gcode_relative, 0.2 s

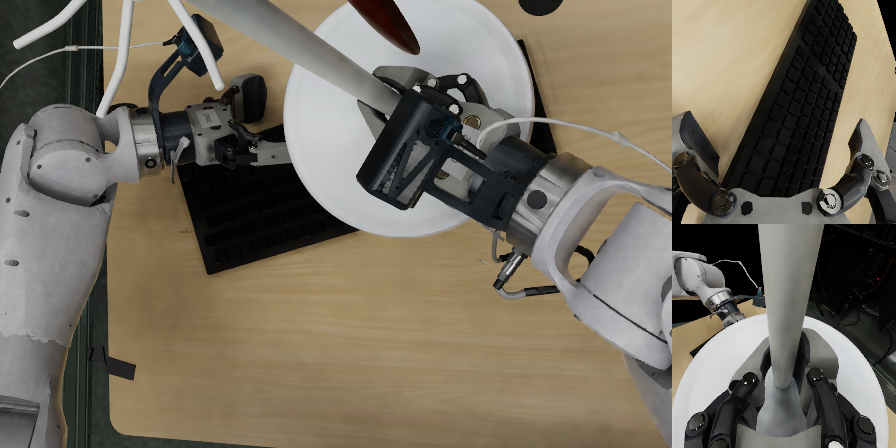R 535 -47 282, 55 82 -16, 83 -55 2, 18. L 548 121 48, 18 -82 -55, -58 -54 61, 126. Camera 442 -215 877, -1 32 -95, -1 -95 -32

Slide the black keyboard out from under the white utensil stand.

T1 G91 G1 X-0.4 Y-0.5 Z26.0 A0.3 B-0.3 C-0.1 S0.0
T2 G91 G1 X0.0 Y0.0 Z0.0 A0.0 B0.0 C0.0 S126.2
